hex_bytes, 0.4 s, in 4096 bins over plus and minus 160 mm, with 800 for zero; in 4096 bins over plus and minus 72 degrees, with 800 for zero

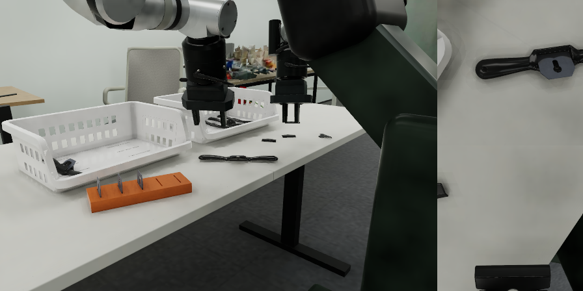R 207 219 960, -1 97 -23, 92 -9 -39, 22. L -21 179 778, 6 93 36, 99 1 -17, 52. Camera 307, 0 30 95, 100 0 0

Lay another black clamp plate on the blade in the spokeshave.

7EA7ED8357FB7F97F8CCE8008008008008008006A6
